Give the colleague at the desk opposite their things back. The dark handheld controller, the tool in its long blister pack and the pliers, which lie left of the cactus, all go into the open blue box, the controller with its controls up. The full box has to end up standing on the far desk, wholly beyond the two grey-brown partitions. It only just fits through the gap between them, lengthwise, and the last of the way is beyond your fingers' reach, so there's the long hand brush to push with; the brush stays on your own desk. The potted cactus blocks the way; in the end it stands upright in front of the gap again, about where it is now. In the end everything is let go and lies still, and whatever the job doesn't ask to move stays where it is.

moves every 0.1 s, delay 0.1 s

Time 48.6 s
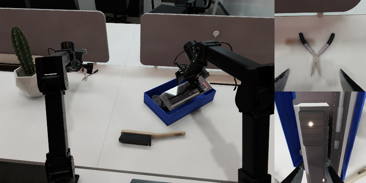C541 R549643419482595527552533421039 L421658478509576564599501485087

hold
hold
R499504500 L500501500501500500465
R499509500 L500503501501500500465
R501521499 L500513504501500500477
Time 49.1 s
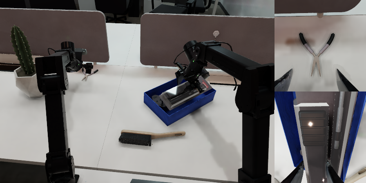C541 R549644420482594528552533421039 L421658478509576564599501485065

R502528498 L500520507500500500495
R501523499 L500524506
R501515500 L501523507
R501512500 L501516510
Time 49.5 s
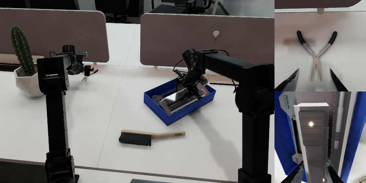C541 R549653419482595527552532421039 L421664480509576564599501485052

R502512498 L501515510
R502512498 L500515508
R503512497 L500512507
R503512496 L500511506
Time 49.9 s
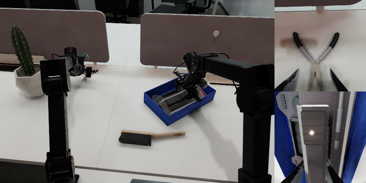C541 R549656419480594529551535421039 L421668483510576564599501484052

R503512496498500497490 L500510505
R503514496498500497490 L499511505
R504516495498500497490 L499511506
R504516495497500497490 L499509504
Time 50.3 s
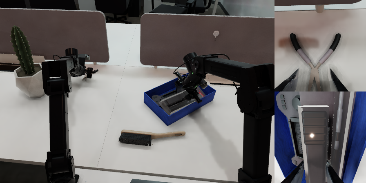C541 R549656419480593530551536422038 L422670485510576564599501484052

R504515495497500497490 L499506502
R503515495497500497490 L499504501
R503515495497500497490 L499504501
R503515495497500497490 L499505500
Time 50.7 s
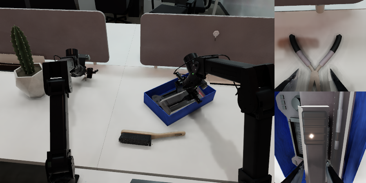C541 R549656419479593530551537422038 L422671485510576565599501484052

R503515495496500497490 L499505500
R503515495496500497490 L499504500
R503515495496500497490 L499503500
R503515495496500497490 L500502500
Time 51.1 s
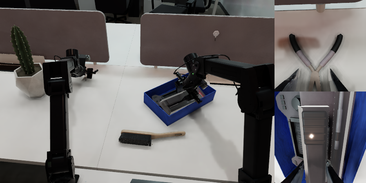C541 R549656419479593530551537422038 L422672486509576565599502484052

R503515495497500497490 L500502499
R503515495497500497490 L500502499
R503515495497500497490 L500502499
R503515495496500497490 L500502499
